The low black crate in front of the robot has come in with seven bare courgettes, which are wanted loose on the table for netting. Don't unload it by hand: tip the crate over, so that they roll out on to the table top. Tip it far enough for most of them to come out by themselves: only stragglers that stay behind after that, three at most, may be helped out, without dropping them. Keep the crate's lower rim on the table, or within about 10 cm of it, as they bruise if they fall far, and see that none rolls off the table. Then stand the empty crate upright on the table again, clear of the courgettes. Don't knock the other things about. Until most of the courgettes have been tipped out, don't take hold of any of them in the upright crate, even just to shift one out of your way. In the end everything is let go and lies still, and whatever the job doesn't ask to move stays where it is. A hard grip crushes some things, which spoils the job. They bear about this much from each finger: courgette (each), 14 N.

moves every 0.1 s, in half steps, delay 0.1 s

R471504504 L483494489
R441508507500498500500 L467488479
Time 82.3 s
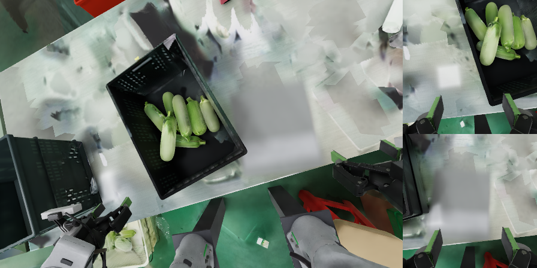C577 R559616250486585551597502525087e582578099 L407622209487588546597501525087e461576070

R389516515498496499495 L438476461
R348520522498494499495 L415464443
R322526527497492501492 L400456431
R312528530497492501500 L398450426
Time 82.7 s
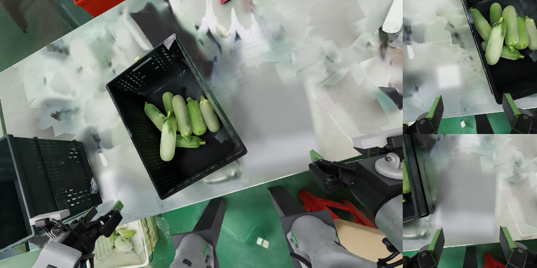C577 R546617250486585550596499527082e582575102 L399621205488588547597500526087e461577070

R312526532496494500493 L399450424
R311522534495494502500 L401452425
R310520536495494502493 L400452427
R308520537495492502500 L399454429
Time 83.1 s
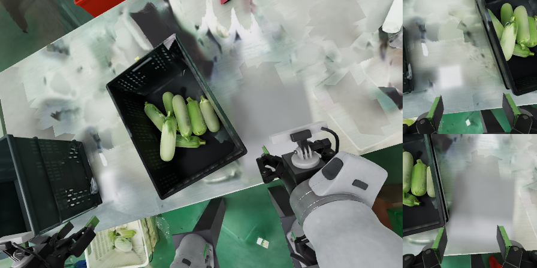C577 R520622253486586550595497531075e579565112 L384614196488587548597499526087e462577069

R306522534492492503494 L396456430495502502500
R305524533492492503500 L394458431493502502500
R305524532492494503494 L391460434491502501500
R308526535495494502500 L389460433491502501500
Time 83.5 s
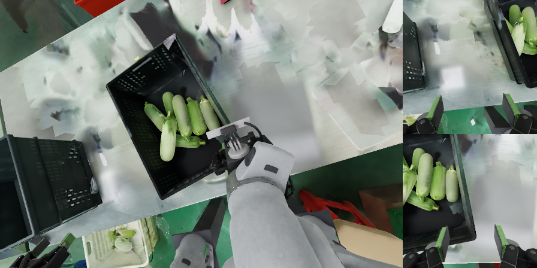C577 R493627255485587547593497536069e570556127 L370608185488586549597499525087e460577069

R315526540497496501494 L405466446491502501500
R316526542498496499500 L421472454491502501500
R316528542498494499493 L451482472490502503500
R312528541496494500500 L471488487490502503500
